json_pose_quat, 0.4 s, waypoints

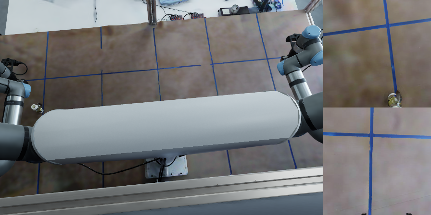R 448 -814 194, -6 -11 -99, 2 -99 11, 58. L 454 836 209, -6 5 -100, -14 -99 -4, 72. Camera -161 26 1499, 30 -2 -95, -10 -99 -1
{"right": {"position": [0.448, -0.814, 0.194], "rotation": [0.056, 0.998, 0.008, -0.032], "gripper": 0.058}, "left": {"position": [0.454, 0.836, 0.209], "rotation": [0.023, -0.997, 0.068, 0.029], "gripper": 0.072}}

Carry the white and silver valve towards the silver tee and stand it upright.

{"right": {"position": [0.430, -0.639, 0.195], "rotation": [0.036, 0.947, -0.318, -0.009], "gripper": 0.034}, "left": {"position": [0.351, 0.828, 0.132], "rotation": [0.035, -0.971, 0.182, 0.152]}}
